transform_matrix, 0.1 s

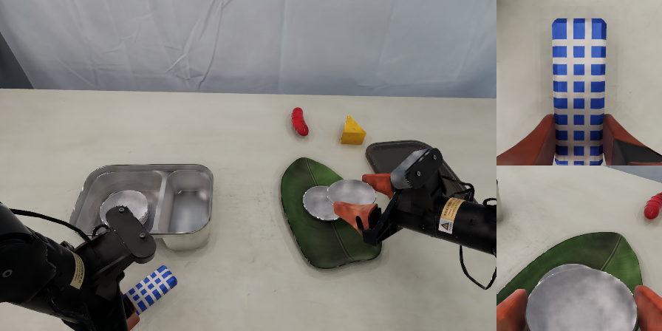R 347 -187 72, 64 65 -42, 71 -71 -1, 77. L 166 149 48, 18 -16 -97, -72 -69 -2, 33. Camera -7 -6 485, 71 -1 -70, 1 -100 2
right matrix: 0.301 0.707 0.639 0.347 0.286 -0.707 0.647 -0.187 0.910 -0.012 -0.415 0.072; gripper: 0.077
left matrix: 0.667 -0.724 0.178 0.166 -0.706 -0.690 -0.161 0.149 0.239 -0.018 -0.971 0.048; gripper: 0.033

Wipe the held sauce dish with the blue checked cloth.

right matrix: 0.313 0.703 0.638 0.346 0.290 -0.711 0.641 -0.188 0.904 -0.016 -0.427 0.068; gripper: 0.065
left gripper: 0.020
